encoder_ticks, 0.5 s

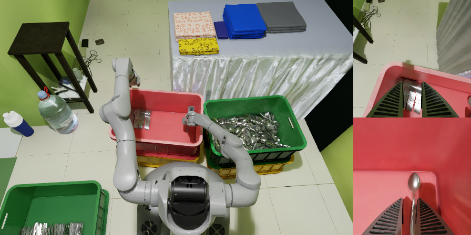R joints 6 -11 -75 -51 102 -29 -44, 683 -22 57, 49 6 -87, -1 -100 -8, 28. L joints -49 10 -31 3 28 69 4, 749 346 382, 44 7 -89, 16 -99 1, 39. Camera -197 41 1481, 54 1 -84, 3 -100 1
2115,1925,1192,1469,3206,1714,1553,28,1491,2161,1696,2083,2367,2837,2097,39

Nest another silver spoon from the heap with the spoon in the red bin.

2113,1851,1230,1316,3254,1692,1448,38,1491,2161,1696,2083,2367,2837,2097,39
